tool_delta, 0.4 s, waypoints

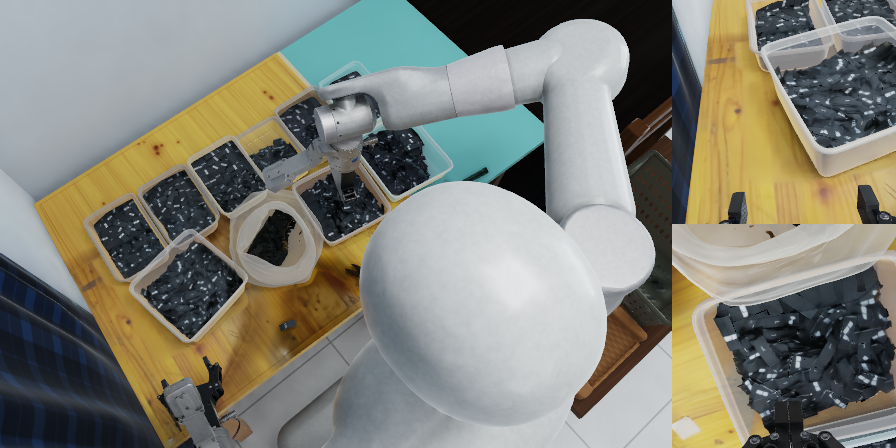R 12 1025 504, -1 100 -2, -32 1 95, 0. L -256 1031 157, -46 44 77, 86 0 51, 71. Camera 1137, 0 92 40, 100 0 0

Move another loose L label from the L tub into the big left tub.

R461503543498498489542 L500500500500500500500
